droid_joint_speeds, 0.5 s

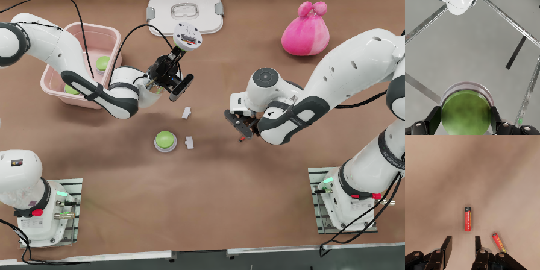R joints 38 0 16 -159 -3 161 -72, 221 -213 58, 0 0 -100, 78 62 0, 31. L joints 6 55 -51 -123 -112 71 -33, 345 6 412, 2 -49 87, 81 -51 -30, 66. Camera -272 -23 1195, 39 -1 -92, -5 -100 -1

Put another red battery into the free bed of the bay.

[0.00, 0.00, 0.00, 0.00, 0.00, -0.01, 0.01, 0.63, 0.00, 0.00, 0.00, 0.00, 0.00, 0.00, 0.00, 0.69]
